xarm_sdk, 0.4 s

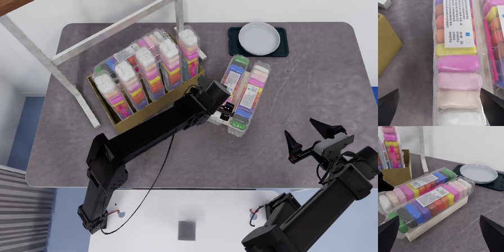R 231 -349 220, 89 37 -28, 39 -92 0, 87. L 378 -109 124, 56 -28 -78, -47 -88 -2, 82. Camera 10 -20 868, 35 0 -94, -4 -100 -1
right.set_servo_cartesian([231.2, -349.3, 220.4, 179.9, -73.9, 22.8])
right.set_gripper_position(845)
left.set_servo_cartesian([378.0, -109.3, 123.8, -178.8, -38.7, -28.9])
left.set_gripper_position(790)

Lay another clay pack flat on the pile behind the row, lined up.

right.set_servo_cartesian([231.1, -349.3, 220.5, 180.0, -73.9, 22.8])
right.set_gripper_position(847)
left.set_servo_cartesian([381.7, -132.3, 103.2, -179.1, -38.4, -27.3])
left.set_gripper_position(797)
